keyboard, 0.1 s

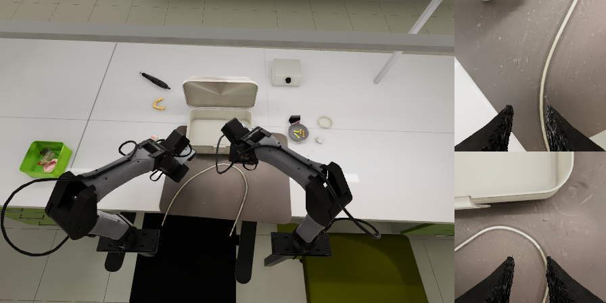R 74 848 432, -2 95 31, 99 5 -9, 33. L -162 883 382, 13 98 17, 80 0 -60, 34. Camera 971, 2 88 47, 100 -2 0

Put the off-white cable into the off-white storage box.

R> d1 f8 s9 k2 e1 L> a2 f5 s6 k2 j1
